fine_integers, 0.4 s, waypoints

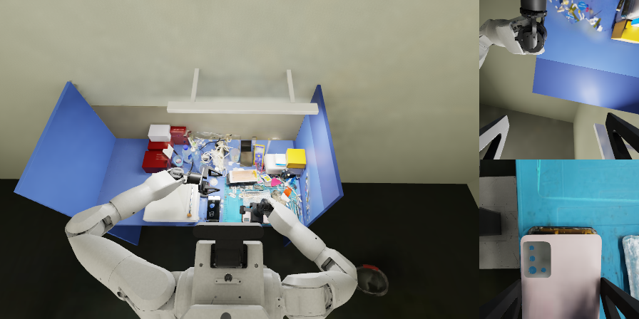R 392 -96 33, -1 35 -94, 100 -1 -2, 71. L 491 80 291, -10 -99 -11, 98 -8 -17, 89. Camera 18 -21 1404, 48 0 -88, 2 -100 1
39176,-9617,3278,-20366,-20035,-3465,7074,49061,7990,29077,12780,13824,-13430,8946

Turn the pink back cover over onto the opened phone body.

39224,-9097,2058,-20484,-19936,-3421,6527,49066,7990,29085,12782,13823,-13428,8970
